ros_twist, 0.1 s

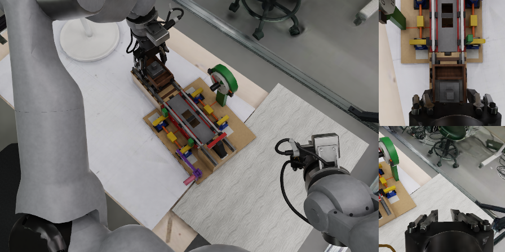R 469 -5 246, 55 29 -78, 67 -71 21, 24. L 442 463 120, -2 -9 -100, -98 19 0, 62. Camera 91 35 1016, 29 24 -93, 64 -77 0

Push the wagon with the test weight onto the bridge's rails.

right_twist: {linear: {x: 0.000, y: 0.000, z: 0.000}, angular: {x: 0.00, y: 0.00, z: 0.00}}
right_gripper: {position: 0.025}
left_twist: {linear: {x: 0.000, y: 0.000, z: 0.000}, angular: {x: 0.00, y: 0.00, z: 0.00}}
left_gripper: {position: 0.026}
